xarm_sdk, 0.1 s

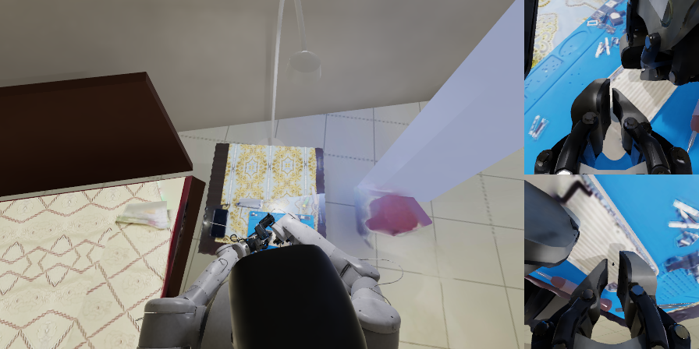R 327 -68 18, 1 0 -100, 68 -73 0, 8. L 343 -14 31, 50 -78 -37, -84 -54 0, 0. Camera 65 30 1277, 43 0 -90, 2 -100 0
right.set_servo_cartesian([326.6, -67.8, 17.9, -180.0, -0.4, 42.8])
right.set_gripper_position(56)
left.set_servo_cartesian([342.9, -14.4, 31.1, -179.6, -68.1, -57.5])
left.set_gripper_position(0)

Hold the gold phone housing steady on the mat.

right.set_servo_cartesian([327.3, -68.3, 20.5, -180.0, -0.4, 42.8])
right.set_gripper_position(92)
left.set_servo_cartesian([342.9, -14.4, 31.2, -179.8, -68.1, -57.3])
